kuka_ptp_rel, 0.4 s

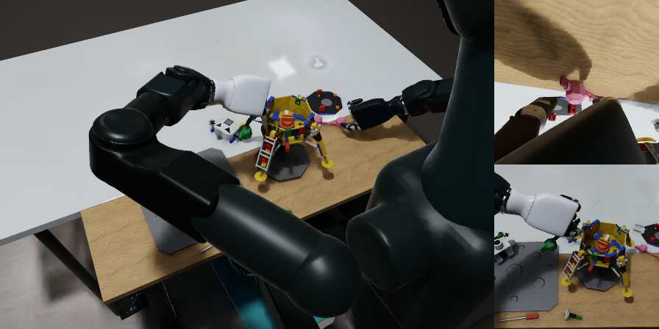R joints -55 -59 88 20 -112 11 -30, 499 -277 40, 62 18 -76, -27 96 0, 43, tips -28 48 215, -21 106 209, -28 67 143, -46 80 131, -69 89 130. L joints -89 46 -92 14 87 -21 54, 478 44 235, 32 -48 -81, -57 -78 24, 28, tips 7 69 218, 1 117 214, 16 73 153, 34 84 140, 58 94 142. Camera -140 383 901, 56 -28 -78, -45 -89 0

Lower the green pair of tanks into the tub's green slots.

R: GRIP(47.6)
L: PTP_REL {A1 -6.56, A2 -9.77, A3 -4.85, A4 7.75, A5 -0.79, A6 0.11, A7 3.23}
L: GRIP(0.0)
